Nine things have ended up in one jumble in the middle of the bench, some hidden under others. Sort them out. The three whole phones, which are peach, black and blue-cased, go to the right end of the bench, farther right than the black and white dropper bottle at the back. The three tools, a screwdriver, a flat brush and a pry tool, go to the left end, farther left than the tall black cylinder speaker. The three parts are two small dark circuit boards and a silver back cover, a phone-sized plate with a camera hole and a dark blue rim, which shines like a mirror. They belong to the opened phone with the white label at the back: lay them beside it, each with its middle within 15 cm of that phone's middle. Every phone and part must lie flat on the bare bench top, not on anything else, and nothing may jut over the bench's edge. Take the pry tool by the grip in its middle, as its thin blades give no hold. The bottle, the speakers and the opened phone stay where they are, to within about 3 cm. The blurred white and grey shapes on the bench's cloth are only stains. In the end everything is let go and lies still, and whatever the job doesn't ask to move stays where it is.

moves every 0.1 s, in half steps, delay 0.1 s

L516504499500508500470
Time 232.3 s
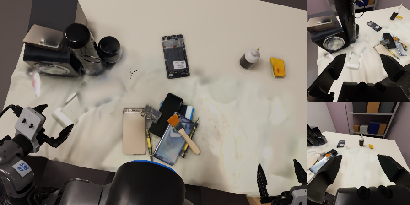C579 R571695248487526596599504513082e541703190 L438701278549558565582494443082e425699218

L530508496498516500470
L562518494496534501483
L584524489496548503500
L600526488496560503500e488488513
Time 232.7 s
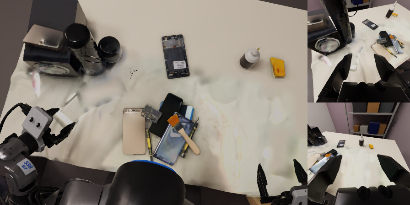C579 R571695249487526596599504513082e541703190 L444703277556559558575493435053e425699219

L601526486497562505500e480482520
L603526483495566505500
L597526485495564505500
L589526484495566515500
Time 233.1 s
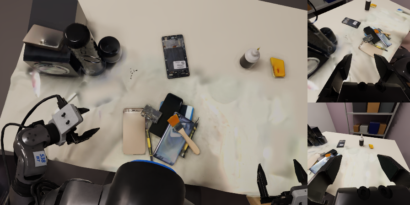C579 R571695249487526596599504513082e541703190 L461708276570563533547493412053e423696224

L580528484495564524500
L574528481493564526500
L571530479491562526500
L573534477492560532500
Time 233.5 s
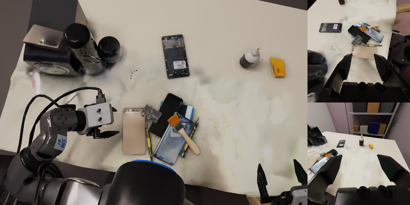C579 R571695249487526596599504513082e541703190 L475711275568573505510498401053e422691241

L573536479498560539500
L569542476497560546500e576458625
L563546477498560549500
L563550479507556554500
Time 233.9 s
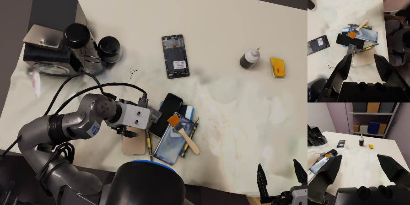C579 R571695249487526596599504513082e541703190 L491714273550585484471499404053e432684264

L568548484517554554500
L572544492528550556500
L574540501533546554500
L575538507539538551500
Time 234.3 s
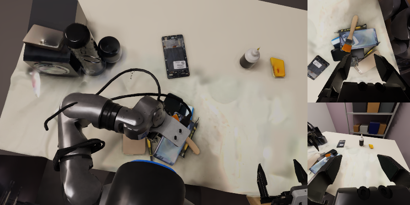C579 R571695249487526596599504513082e541703190 L505721268514597482439494421053e458677277

L578532513544534548500
L566522513538528535500
L549512521530516527500
L525502522517506513500
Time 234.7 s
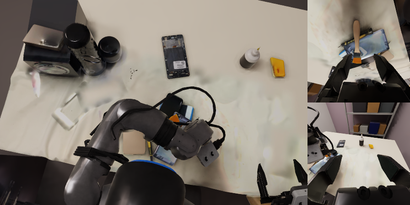C579 R571695249487526596599504513082e541703190 L518727267486599503423491437053e485672273

L513494516511502504500
L507492513505500497500
L508490509
L509490506
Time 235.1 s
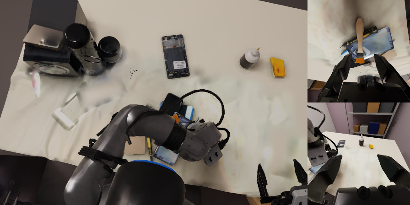C579 R571695249487526596599504513082e541703190 L519728268481598507423490438053e489671270

L509490504
L509490504
L509490504
L509490504
L509490506
L509490506
L509490504
L509490504
L509490504
L509490504
L509490504
L509490506
L509490504
L509490504
L509490504
L509490504
L509490504
L509490504
L507494503
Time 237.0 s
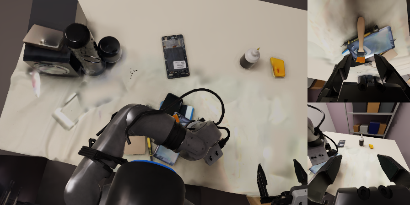C579 R571695249487526596599504512082e541703190 L520728269482598508423491437053e489671270

L504498501
hold
hold
L503514504502498502474
L503530505503498504474
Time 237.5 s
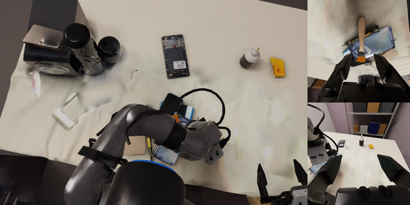C579 R571695249487526596599504512082e541703190 L520727269482598508422491437047e489671270

L500546508503496504486
L495554507
L497544505
L497532505
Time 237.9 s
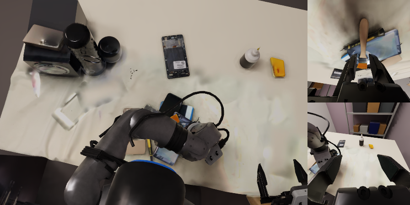C579 R571695249487526596599504512082e541703190 L521735269481598508423491436028e490676268

L499516504
L498510502
L498504500
L498504500
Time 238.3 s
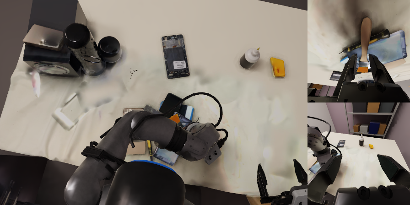C579 R571695249487526596599504512082e541703190 L521737269481598509424491436028e490678268

L498504498500500502472
L498504500500500502472
L498504500500500502482
L498502498500502500482
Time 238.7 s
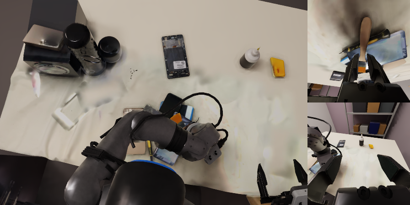C579 R571695249487526596599504512082e541703190 L521738269481598509424491436019e490678267

L496502499500500500482
L496492501
L496480501
L498454500
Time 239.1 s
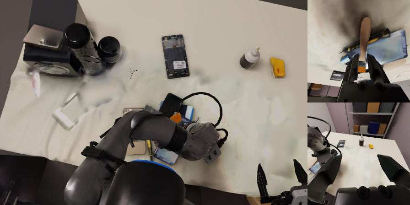C579 R571695249487526596599504512082e541703190 L521737270481598510423492436019e490677268

L499434496
L497434495
L496444491e503446504
L496468493e502464500
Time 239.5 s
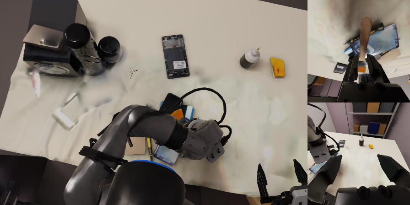C579 R571695249487526596599504512082e541703190 L521726271482598512423493436019e490670269

L496490491
L497502495
L497502496
hold
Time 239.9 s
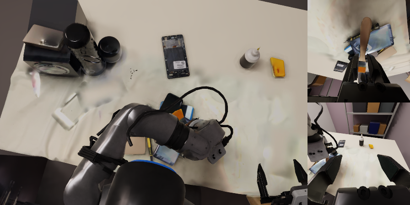C579 R571695249487526596599504512082e541703190 L521723270481598510423492436019e489666270

L475502497495494497490
L451502498493488493490
L407504494487476488490
L377506488482468483490
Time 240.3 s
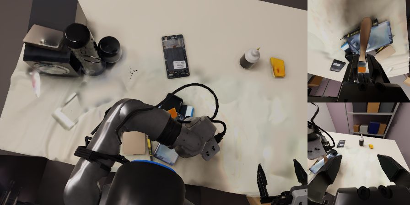C579 R571695249487526596599504512082e541703190 L515724271484598507427493432019e483667273

L357506488482460481490
L354502487482460479490
L360500492486454482490
L364500495487450486490
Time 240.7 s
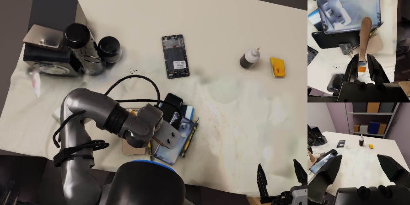C579 R571695249487526596599504512082e541703190 L488726272494600493450491414019e455672277

L378500502493440493490
L385498509497434496490
L398498512500430500490
L402498520504424501490
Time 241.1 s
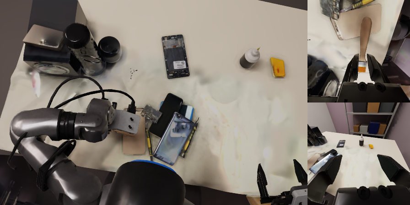C579 R571695249487526596599504512082e541703190 L463726273500599488488488401019e429672265

L413498526509420502490
L416498529511416506490
L421496532511414506490
L417496533513412505490e483488469
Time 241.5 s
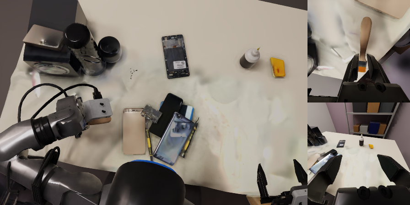C579 R571695249487526596599504512082e541703190 L447727276501600492536493407019e421671254

L415494533515410505490e486490470
L418494529515410503490
L428498527514416499490
L433500524514424499490
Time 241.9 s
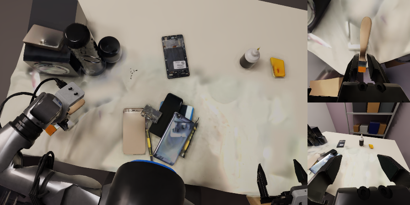C579 R571695249487526596599504512082e541703190 L431728281498600500579502438019e418672249

L439520522512434500490
L444542517510442500490
L463562508504464501490e501524494
L474566501503482504490e501512496
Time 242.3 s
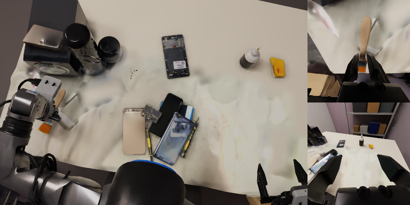C579 R571695249487526596599504512082e541703190 L422734284498600507596504473019e418679247

L489558496
L496552493
L493528493
L493512495
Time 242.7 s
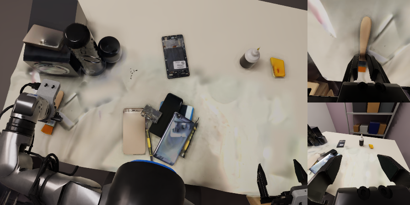C579 R571695249487526596599504512082e541703190 L421743285497600508597504478019e419682247

L497508495498500502514
L497506495498500500513
L497506495498500500511
L503508493
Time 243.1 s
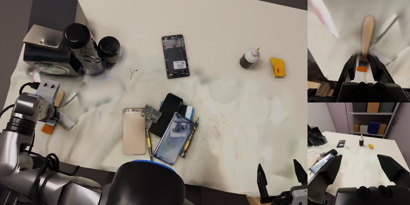C579 R571695249487526596599504512082e541703190 L419743285495600508597506478029e419682247

L502508491
L498504492
L498504492
L498504492
L498504492
L502480491498504500500
L504456491496508501500
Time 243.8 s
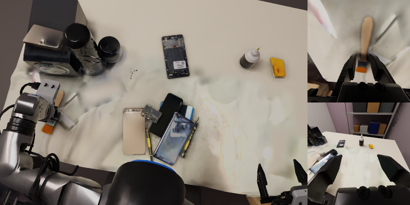C579 R571695249487526596599504512082e541703190 L420743285496600508597505478031e419681247

L528436488492534502521
L549428488490556502521
L566450483488576502512e501434514
L566476474484582503500e506454517
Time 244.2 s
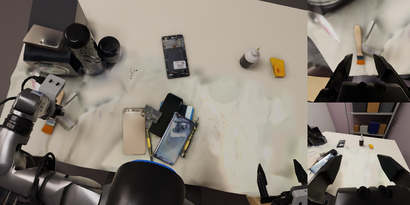C579 R571695249487526596599504512082e541703190 L425732286497600508590506457050e418674248

L566498472482586504500
L562506473485586505500
L558506474487588507500
L562508471485590507500
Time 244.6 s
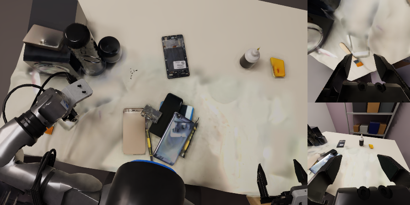C579 R571695249487526596599504512082e541703190 L439728285500600504556503418052e420669252

L566508474487590505500
L564510473489590504500
L564508473489590504500
L566506474491590504500
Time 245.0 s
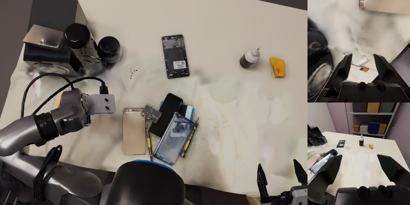C579 R571695249487526596599504512082e541703190 L452728283501600499505499400052e423670258

L568506474493590504500
L570506472493590504500
L576504470495590505500
L578502470497590507500
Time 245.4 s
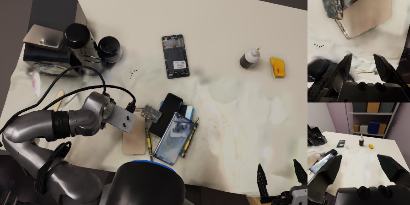C579 R571695249487526596599504512082e541703190 L466728280500600497452497412052e429672264

L581502467500588508500
L581502467500586510500
L589504464503584514500
L589504464506580517500
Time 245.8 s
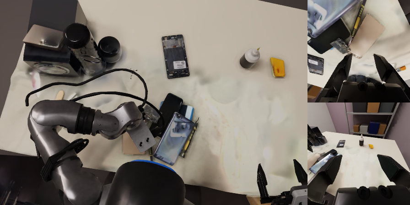C579 R571695249487526596599504512082e541703190 L484727274496600499413496451052e442675273

L594502459509576523500
L594502459511570526500e653478512
L602502457512568530500e663470488
L597504456511564536500
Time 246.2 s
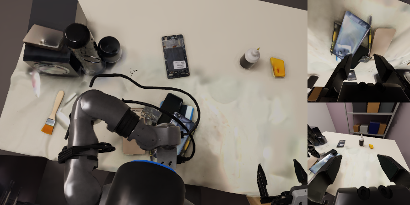C579 R571695249487526596599504512082e541703190 L504726266488599511401488500052e467674277

L589506457508556537500
L583502467507548533500
L559516480503532526500
L542530485502524520500e558500443
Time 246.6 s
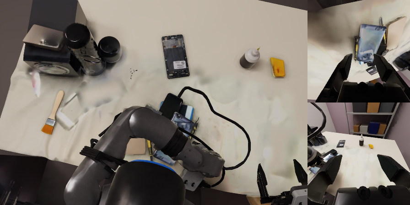C579 R571695248487526596599504512082e541703190 L521727257476594524411469535052e491672268

L515526501500508512500e529496470
L503514504499502506500
L495506503
L496502501
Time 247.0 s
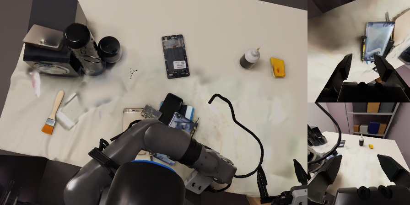C579 R571695248487526596599504512082e541703190 L525731256473592527417463541052e498671262

L496502499
L496502501
L496502501
L496502499
L496502499
L496502499
L496500499
L496500499
hold
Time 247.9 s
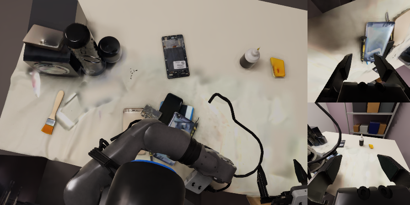C579 R571695248487526596599504512082e541703190 L525731256473592527416463541052e498671262

hold
hold
L498504500500498502470
L496506503500498500470
L496508501500498500482
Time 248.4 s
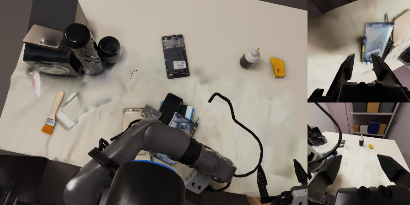C579 R571695248487526596599504512082e541703190 L525731256472592526417463541033e498671262

L496510501e507484494
L498510498e508480490
L496510499
L493512497
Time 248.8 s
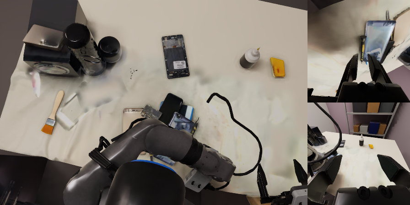C579 R571695248487526596599504512082e541703190 L525732257472592527416463540022e498669261

L496510499
L496510499e507490493
L496510499e506488491
L494510499
